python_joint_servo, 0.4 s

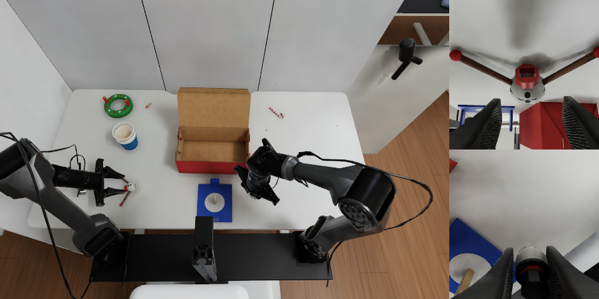R joints 49 86 -44 -1 55 93, 148 -132 100, -4 -1 -100, -70 -71 3, 25. L joints 46 110 -35 -45 59 -20, 200 320 48, 15 -70 -70, 98 21 0, 49. Camera -143 -25 933, 48 -2 -88, -1 -100 1
right.servo_j([0.858, 1.498, -0.761, -0.016, 0.955, 1.622])
right.gripper.move(0.025)
left.servo_j([0.804, 1.925, -0.617, -0.788, 1.032, -0.342])
left.gripper.move(0.049)

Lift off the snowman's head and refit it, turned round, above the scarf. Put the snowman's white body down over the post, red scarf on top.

right.gripper.move(0.019)
left.servo_j([0.699, 2.015, -0.522, -1.007, 0.921, -0.183])
left.gripper.move(0.050)
